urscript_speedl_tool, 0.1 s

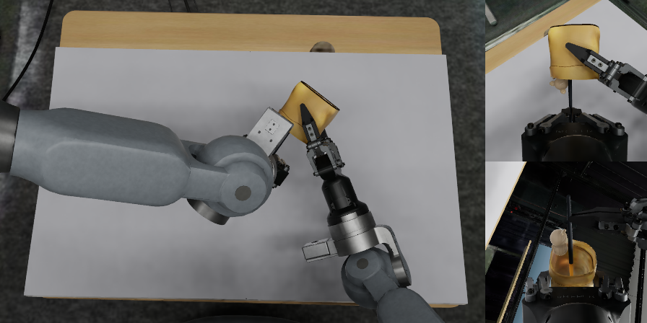R 106 928 376, -35 -21 91, -28 -91 -31, 66. L 48 964 310, 21 90 38, 79 7 -60, 4. Camera 1115, 0 96 30, 100 0 0

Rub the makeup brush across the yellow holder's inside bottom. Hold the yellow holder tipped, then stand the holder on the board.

speedl(in_tool([0.000, 0.000, 0.000, 0.00, 0.00, 0.00]), a=5) # right
rq_move(190) # right
speedl(in_tool([0.004, 0.054, -0.001, 0.05, 0.02, 0.29]), a=5) # left
rq_move(255) # left
